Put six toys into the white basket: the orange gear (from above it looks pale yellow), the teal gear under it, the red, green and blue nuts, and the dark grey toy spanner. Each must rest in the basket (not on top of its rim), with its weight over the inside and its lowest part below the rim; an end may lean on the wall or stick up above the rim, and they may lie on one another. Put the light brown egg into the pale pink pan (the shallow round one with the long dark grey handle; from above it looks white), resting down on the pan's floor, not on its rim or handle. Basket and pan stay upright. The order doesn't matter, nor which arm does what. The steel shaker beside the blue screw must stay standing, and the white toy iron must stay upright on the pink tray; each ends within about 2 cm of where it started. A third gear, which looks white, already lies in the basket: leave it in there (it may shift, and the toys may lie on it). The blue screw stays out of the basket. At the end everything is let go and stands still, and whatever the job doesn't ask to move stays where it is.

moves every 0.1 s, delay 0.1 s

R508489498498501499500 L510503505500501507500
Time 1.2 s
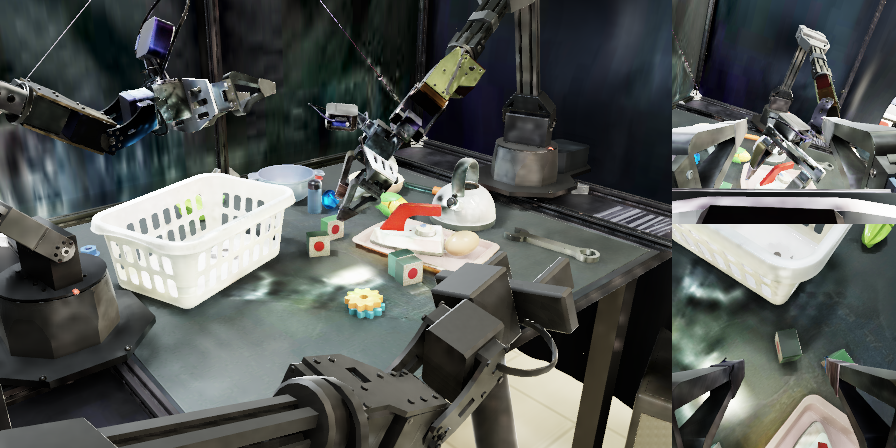C522 R505589488439579507504512401064 L477537470574491566439531573064

R515478495497502498500 L520506510499501514500
R536474496497504493500 L534517514499504526500
R553474497498504488500 L543528513497507534500
R568480498498503483500 L545536509497510539500
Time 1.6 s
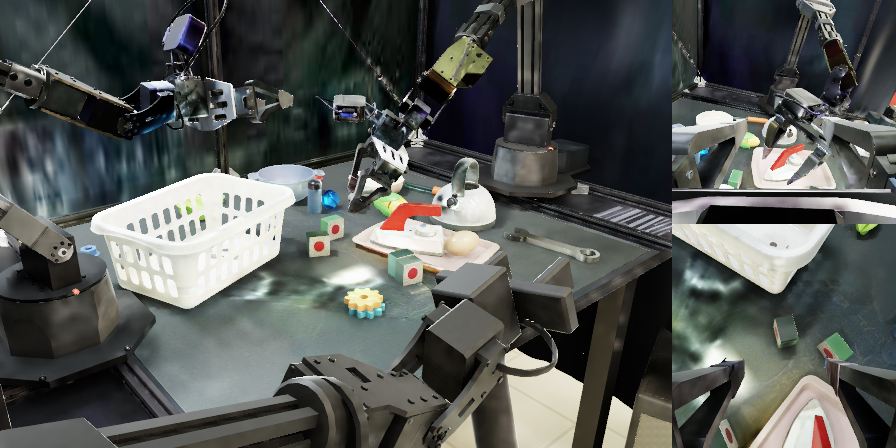C522 R512585488445583508501510401064 L485543473576509565435517574064

R575485499498502480500 L545538504497513540500
R577493499498501479500 L542539496498516540500
R577498498498499480500 L539538491499519539500
R570511499499498482500 L535537485499522538500
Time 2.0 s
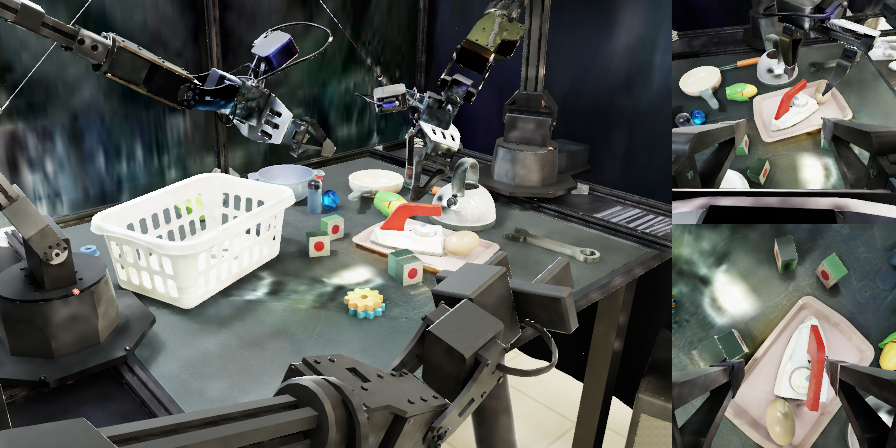C522 R534581488463593508500509400064 L498558474572544554443492582064

R562521500499498484500 L533535480497523536500
R543532503501499489500 L529533474496524533500
R528538504501500492500 L526532471496526533500
R513532504501501496500 L522529467495528531500
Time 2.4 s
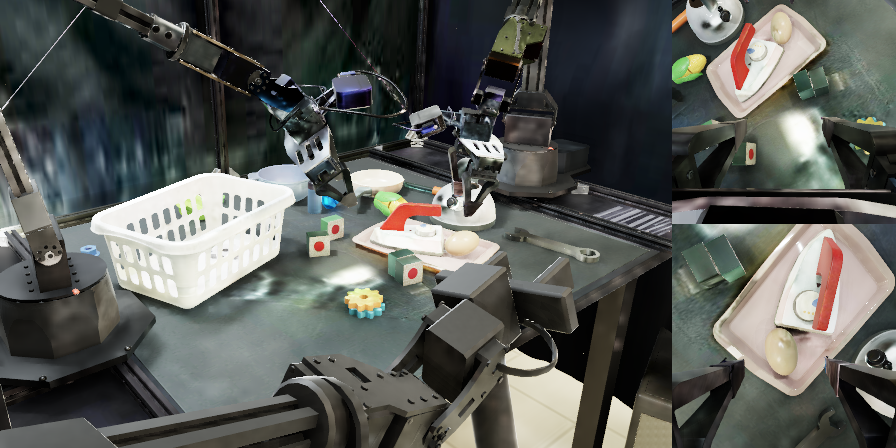C522 R556589488482598507504508400064 L509577466552579532483473595064

R505525504 L519526465495529530500
R501511498 L515523464494528528500
R499501494498501500500 L513521464493527526500
R499498495 L510516469494523521500
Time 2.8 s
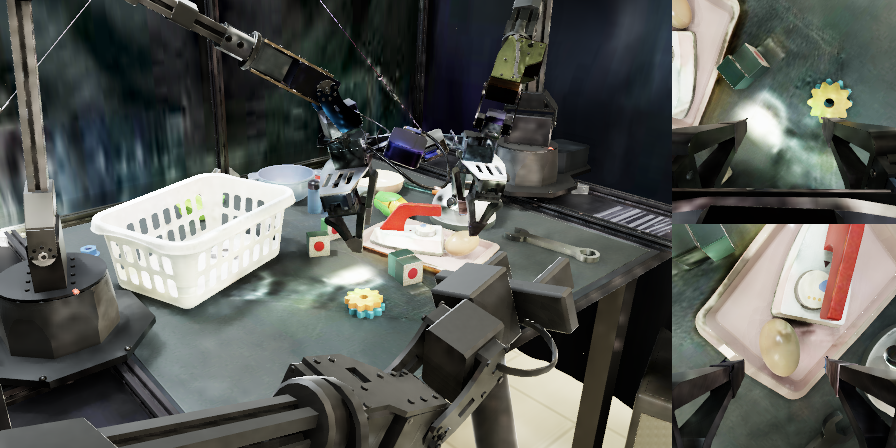C522 R558596489485599508503509400064 L513591453524596513527481594064

R498497495 L508512475495520517500
R498497496 L507508483496513510500
R499497496 L506506489498508506500
R499497496 L502505495499503503500
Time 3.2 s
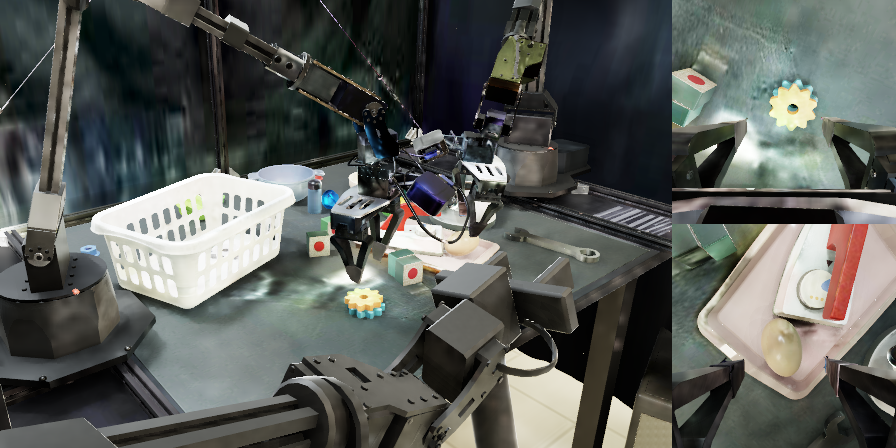C522 R558596488485599507503508400064 L514599445504600504550494586064

R499497496 L497506497499501503500
R498497496 L499500498
R498497497 L500497499
R498497497 L501494499
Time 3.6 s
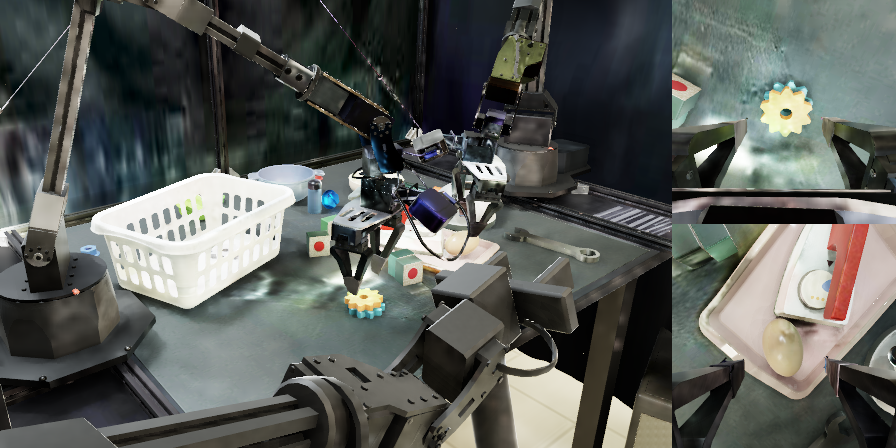C522 R558596488485599507503507400064 L513602444499600503551498586064

R499497497 L502493500
L502493500
L502493500
L502493500
L502493500
L502493500
L502493500
L502493500
L502493500
L502493500
